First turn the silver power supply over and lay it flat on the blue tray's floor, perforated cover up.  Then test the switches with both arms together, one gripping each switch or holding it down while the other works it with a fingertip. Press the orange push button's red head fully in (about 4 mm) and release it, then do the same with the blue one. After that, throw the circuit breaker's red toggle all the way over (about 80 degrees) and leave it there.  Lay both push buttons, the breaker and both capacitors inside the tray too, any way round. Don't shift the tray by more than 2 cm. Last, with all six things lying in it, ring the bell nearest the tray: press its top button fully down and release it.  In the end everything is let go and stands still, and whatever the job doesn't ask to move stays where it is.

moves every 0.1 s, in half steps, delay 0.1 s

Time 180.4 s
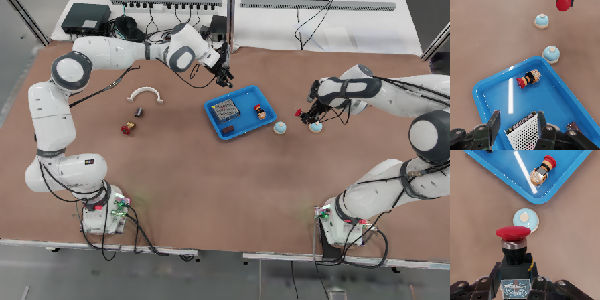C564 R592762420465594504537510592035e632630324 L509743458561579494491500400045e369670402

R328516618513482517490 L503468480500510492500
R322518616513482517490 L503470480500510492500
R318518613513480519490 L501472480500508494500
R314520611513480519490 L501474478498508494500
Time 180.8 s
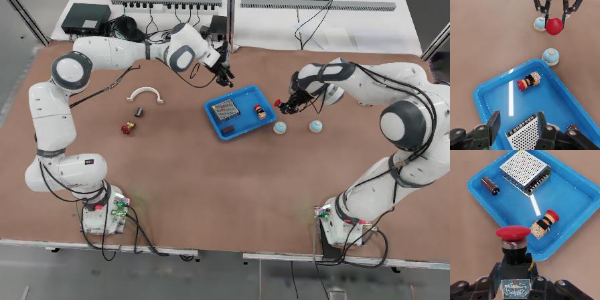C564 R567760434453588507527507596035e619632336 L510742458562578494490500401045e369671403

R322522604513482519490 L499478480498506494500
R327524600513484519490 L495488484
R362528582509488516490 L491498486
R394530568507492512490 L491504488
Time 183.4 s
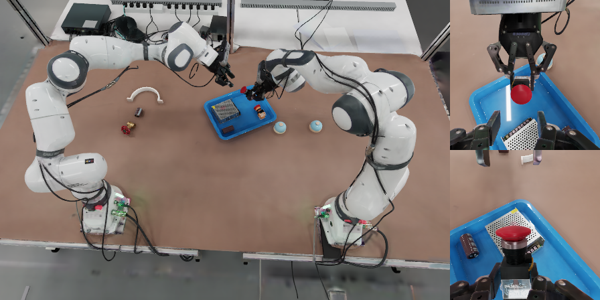C564 R530761454439579509513499599035e599644355 L509739456564576491487499401045e367669402

R504502494
R502502496
hold
hold
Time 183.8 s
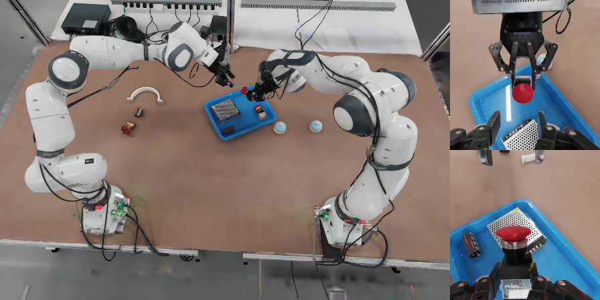C564 R531762453439579508514500599035e599644354 L510739455564576491487500401045e368669402

hold
hold
L512510501500500502460
L526520501500500502460
L540530502502500500460
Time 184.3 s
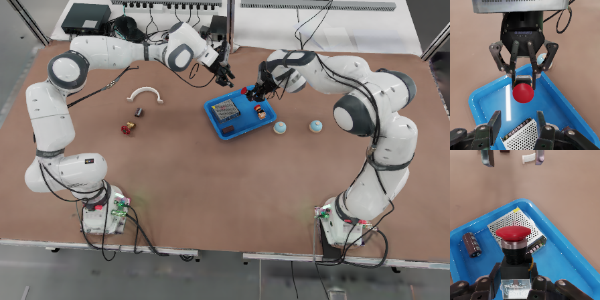C564 R531762453439579508513500599035e599644354 L510741455563577491487499401027e369669402

L550534503502500500473
L554538503500500498488
L554542503
R490490503 L556544503
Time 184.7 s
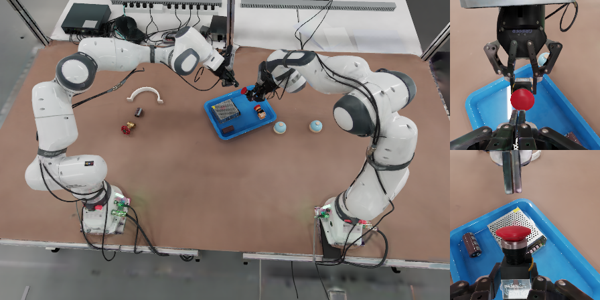C564 R531762453439579508513500599035e599644354 L515744454563578492487501401000e374670402

R478480501 L558550503
R468470500 L560554503496502496500
R460462500 L562558502496502494500
R460464500 L556556503496502494500
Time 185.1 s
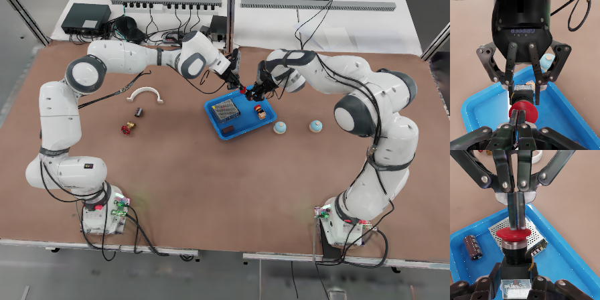C564 R529760453439579509513499599035e599643354 L521749454562578493488501401000e380673402

R450458497 L554556497496502494500
R444456493 L548554493496502494500
R439454491 L544552491496504494500
R437454490498498506490 L541550490494504494500
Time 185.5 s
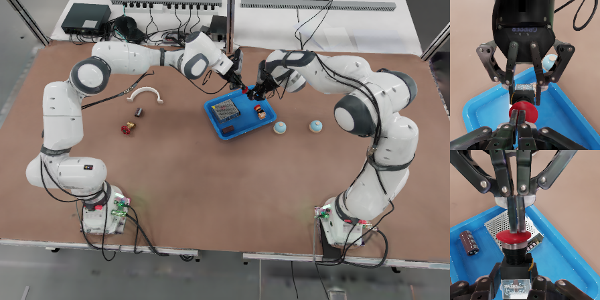C564 R532761454441580510515499599035e599643354 L523750455562578494488502401000e382674402

R435452490498498506490 L541550490494504494500
R435452490498498506490 L541550490494504494500
R435452488498496506490 L539550488494504494500
R433454488496496506490 L539550488494504494500
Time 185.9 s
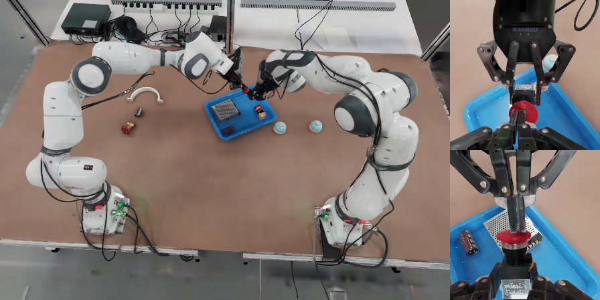C564 R532761454442581510515499599035e599643354 L523750456562578494488502401000e383674402

R433454488496496506490 L539550486494504494500
R449468489496496506490 L523534489494504494540
R465484488498496508490 L508518492494504494540
R483502489500492506490 L478492493494504494540
R504518496506490502490 L453466491494504494539
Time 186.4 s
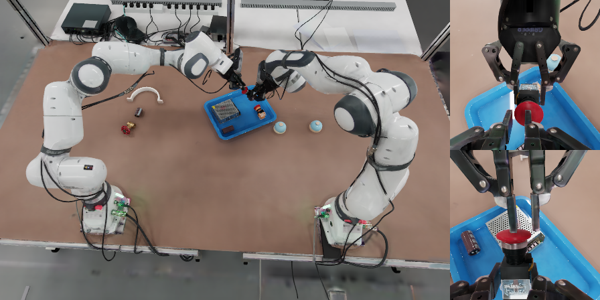C564 R531761453441580509514499599035e599643354 L523750457562578495489502401021e382674402

R508522496520466491490 L415456487490500501527
R512530493533446478490 L377456487486494507514
R507534490542428468490 L335484481479482519500
R503534490546418461490 L310512475474470528500
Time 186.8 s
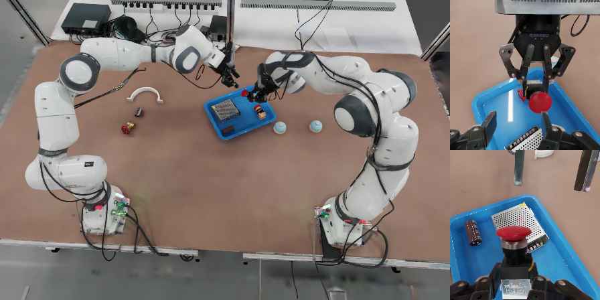C564 R532763452443582508496488599035e599643354 L513743459564577494493498400054e373670402

R498534492546414459490 L298534466470462534500
R494532494546410459490 L295544460470458536500
R492530498542408462490 L295546458470456538500
R490528503540406462490 L297544460472454538500
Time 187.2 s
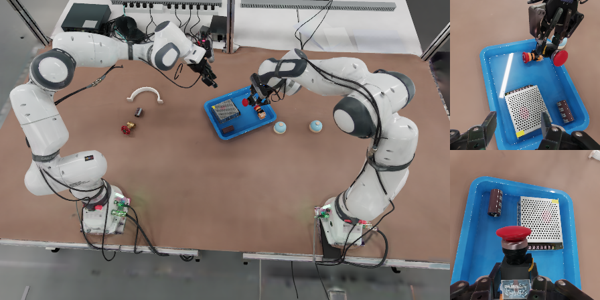C564 R532766447458591504444471578035e598644353 L482747459553585494518482403054e359657393

R490530507536404462490 L301540461474452538500
R490532509532404462490 L304538463478450535500
R490536507526402462490 L306536463480450535500
R490538505520400463490 L306536463482450537500
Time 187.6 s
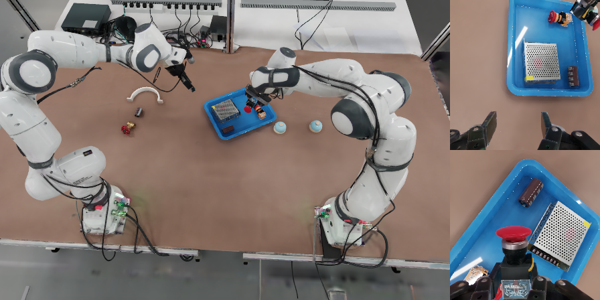C564 R532768446473596504410473535035e596645353 L453753458541591496547475415054e353647381

R490542505516398463490 L308536463484448537500
R490548507512398463490 L312536465484448537500
R490562507508404463490e487546559 L316542465486448537500
R490574507506408466490e515554587 L320550466488446537500
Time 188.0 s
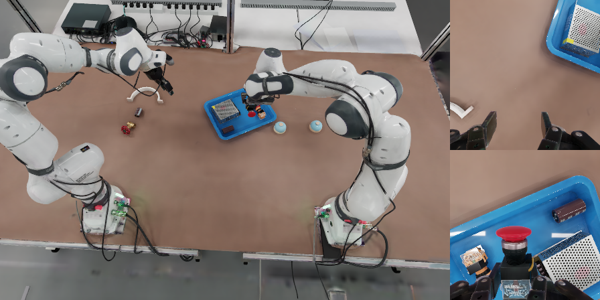C564 R531773444489599501402489483035e594648357 L424759456527596498573478435054e353639369

R493596510503434476490 L326564470490446537500
R497614518499456486490 L332576472494444534500
R503612526498478492490 L355584478498450532500
R497604526500488496490e500568572 L375592481500456530500
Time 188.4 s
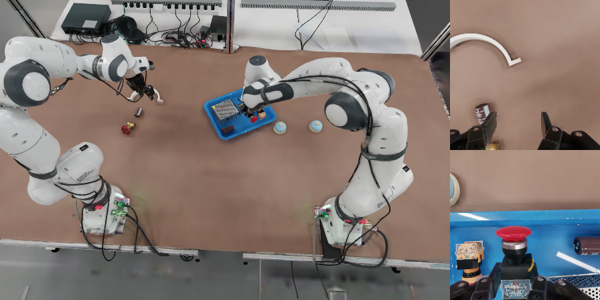C564 R531783442498600500410498457035e595652364 L400767454513599499591487460054e356636363

R489578523502492498490e508556562 L419580483499470522500
R487554521 L453566485499482514500
R491532521 L487550489498494508500
R493518520 L504544492
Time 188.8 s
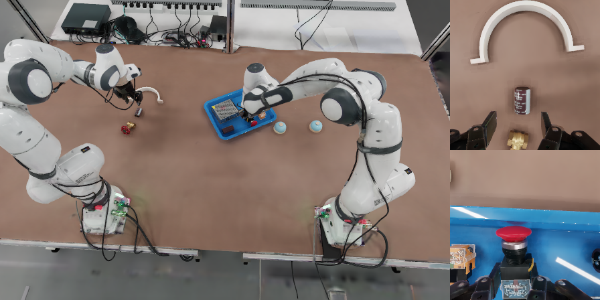C564 R531794443499600498412498452035e596658371 L382777452501600501598500482054e356636364

R493514516e515520525 L516536493496506500500
R493514514e513520525 L520532493496508500500
R493516512 L522530493496510498500
R499520512 L524528495496510498500
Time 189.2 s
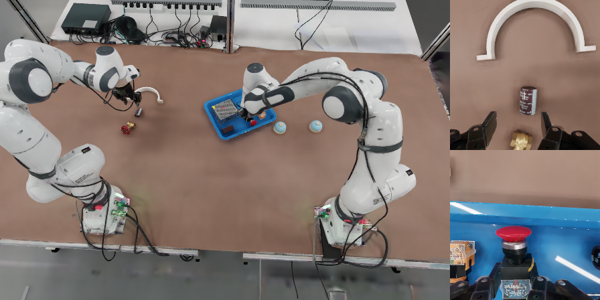C564 R531793443499600500412499452035e598659373 L381778452500600501599501485054e355636365

R499518510 L524528495496510498500
R494514506 L524528495496510498500
R494506504 L522526495498510498500
R496502502 L516520497498508498500
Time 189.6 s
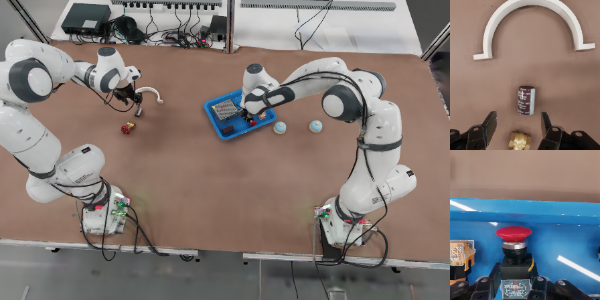C564 R531795445500600500412500453035e598661375 L382779451499600501599501483054e355637366

L510512501
L502504504
L498496506
L496494504
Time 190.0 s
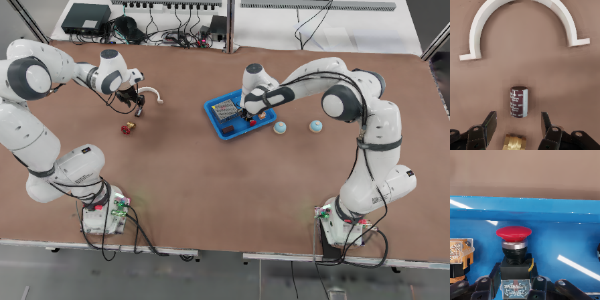C564 R530795445500600500412500453035e598661375 L384782451501600500598499480054e353639368

L494494502
L494496498
L496496496
L496498496
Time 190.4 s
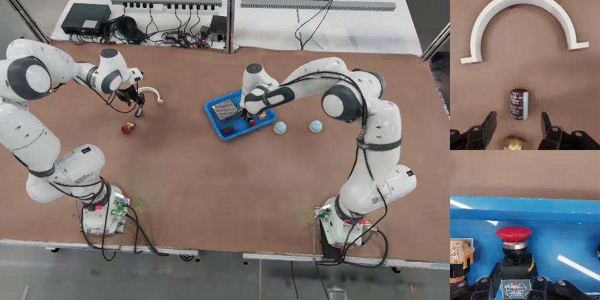C564 R530795445500600500412500453035e598661375 L384782452501600500598499480054e353639369

L496498496
L496498496
L496498496
L496498496
L496498496
L496498496
L496496496
L498496498
L498496498
R500498500500500500515 L498514500
R500496498500500500515 L498532504
R500472498500500500515 L500560504
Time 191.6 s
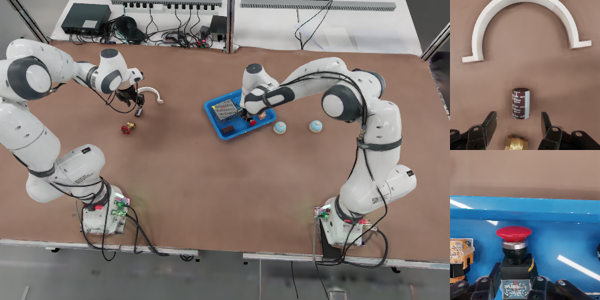C564 R530795445500600500412500453038e599661375 L382782452498600500598502480054e353639370

R500448500500500500511e532480498 L508584506
R508394502500502500500e549456481 L518588505500500492500
R520348503 L526586505497500488500
R559336511502508498500 L526570506497500486500
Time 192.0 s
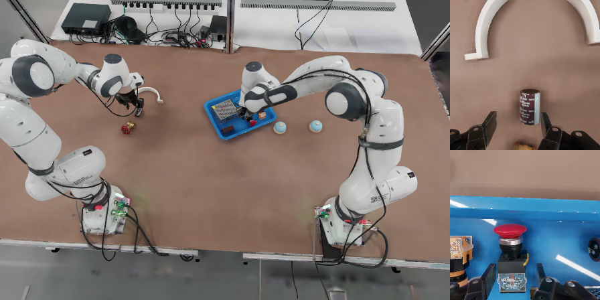C564 R529790445498600499411498454050e602660375 L380789451495600501598505480054e352641373

R593342511502512496500 L525552511499500488500
R637386506502518496500e576416432 L521536513499500490500
R668428498498524498500e582426435 L521526513502500492500
R692466495496528500500 L521520511502500492500
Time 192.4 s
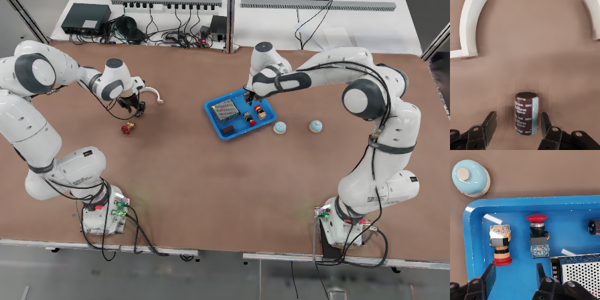C564 R543769452499600502407500462050e612651369 L381794451496600499598503480054e350644377

R704486498496530500500 L521518511502500492500
R698492499498530500500 L521518509502500492500
R688488501500528502500 L519518509502500492500
R686484503502528502500e561464448 L516518507500500492500
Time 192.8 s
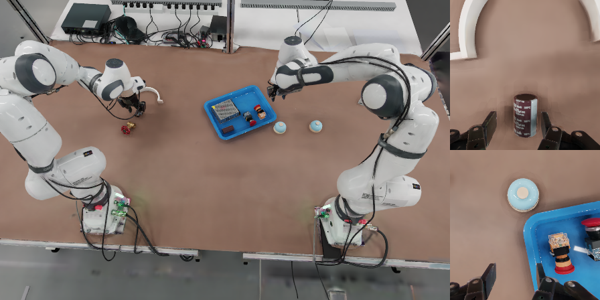C564 R574770457501600499402501479050e624646366 L382795451497600500598503480054e350645378

R685482505502530502500e561468452 L512516505500500494500
R687482507502530502500 L508512506
R689484511504528502500 L504506504
R685486513504526500500
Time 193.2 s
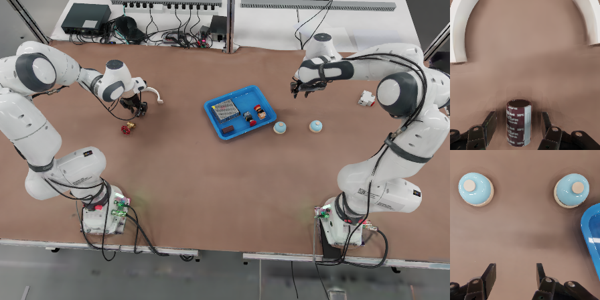C564 R604770461500600499400500496050e634644363 L384797452501600500598499480054e348647380

R681486514504528500500e555492475 L498494500
R679486514502528500500e559498481 L498494500
R679486520502528500500 L498494498
R680492526502528500500 L498494496
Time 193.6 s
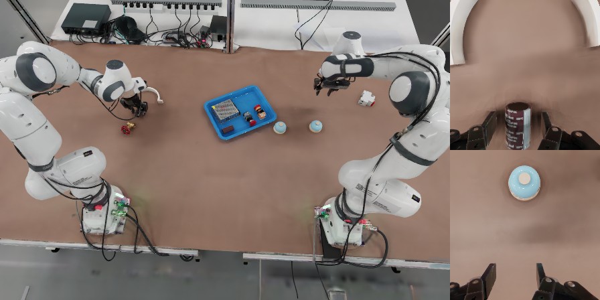C564 R630770464500600500401500511050e642644361 L384798452501600500598499480054e348647381

R676496532500526502500 L498494496
R678502534498526502500e581542515 L496494496
R678506536498526502500e589552519 L496494496
R679516540498528502500 L496494496
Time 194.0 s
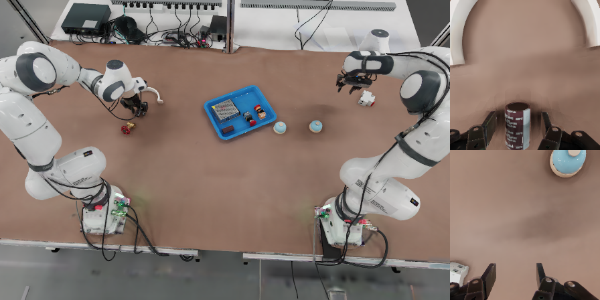C564 R658770467501600501404501527050e652648362 L384798452501600500598499480054e348647381

R675528542498532502500 L496494496
R659540541498530502500 L496494496
R647550540498528502500e576592536 L496494496
R608544534498522500500e566582528 L498496496
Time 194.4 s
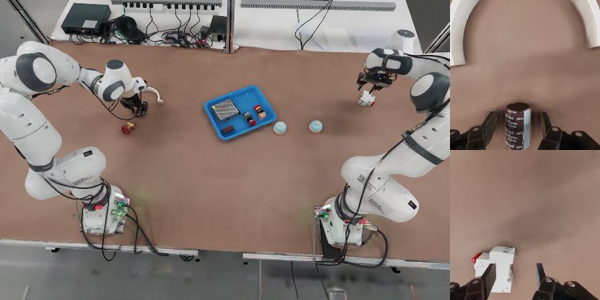C564 R686774472500600501409500542050e665657365 L384797453501600500598499480054e348647381

R578536528498518502500 L498498494
R541520522498512502500 L500500492
R517506515498506502500 L500500494
R501492510e510514501 L500500496
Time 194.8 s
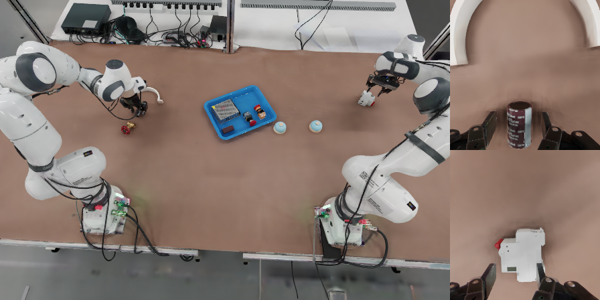C564 R701782475500600501414499551050e674668368 L383797452500600501598500480054e349647380

R492484506e506504498
R488482503
R490486501
R492488498
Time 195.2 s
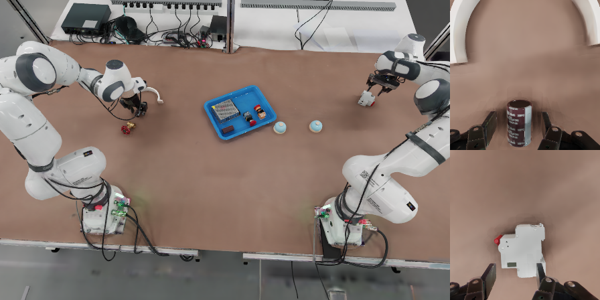C564 R701782476500600501414499552050e675670368 L383797452500600500598500480054e349646380

R490490497
R492492498
R494494498
R498494498
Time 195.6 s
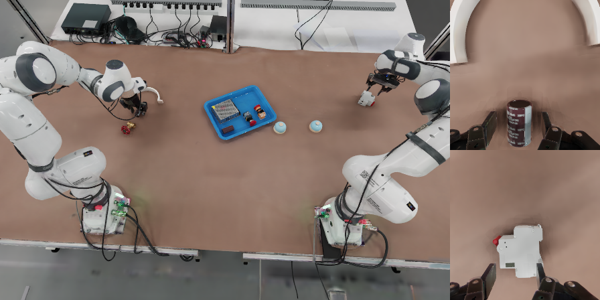C564 R700781476499600500414499551050e675670368 L383797452500600500598500480054e349646380

R500496498
R500496498
hold
hold
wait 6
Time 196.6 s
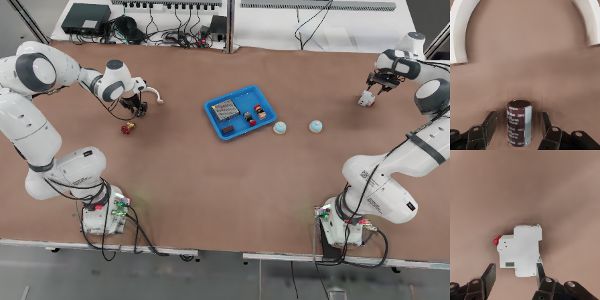C564 R700781476499600500414499551050e675670368 L383797452500600500598500480054e349646380

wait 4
R500502496
R502502496
R502510500500500500534 L500500500498500500460
R500518504500498500534 L500500500498500500460
R501526510500498500533 L500500500498500500460
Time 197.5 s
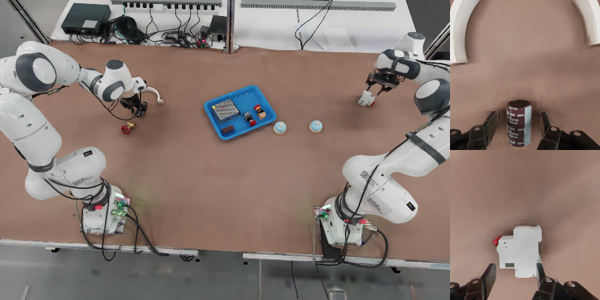C564 R700781476500600499414500551063e675670368 L383797452500600500598500480036e349646380

R499534516500498500521 L500500502500500500464
R499558520502498500508e525552513 L500478502500500500471
R501578524e531568516 L500456504500500500471
R501582524 L508408502500504500471
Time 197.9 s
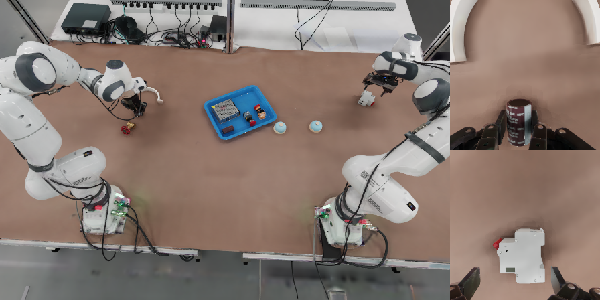C564 R700784475502600497413503549083e675671369 L384796452500600500598500481029e349646379

R501576526506504508500 L510368499502508502490
R504556528508506508500 L536354494502516504490
R505536526508506506500 L555356487504520506490
R505520526508506504500e528540496 L597392474504528508490
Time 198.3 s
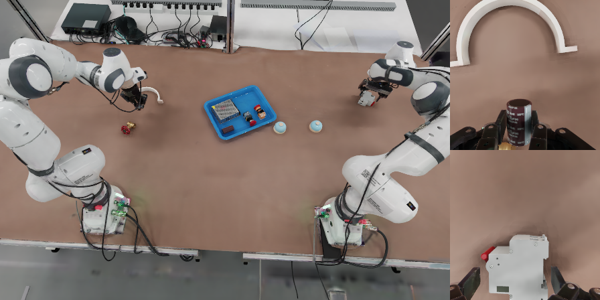C564 R699794475501600496412503548083e677677371 L390780452503600498598496479029e354639370

R505512524508506504500e528534492 L627426471504534506490
R503510524508506506500 L649462471502538504490
R503510518506506506500 L663484475502540500490
R503510516504506506500 L671494484500538498490
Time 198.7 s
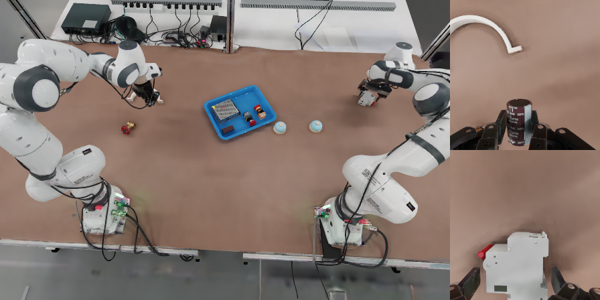C564 R700795476502600498412503548083e679679370 L413767445499600500592500461029e365635361

R501510518504506506500 L676500492500538498490
R501508516504504506500e524532493 L682506498500538498490
R501508510e524530493 L686512501498536496490
R500506504 L686518503496536496490
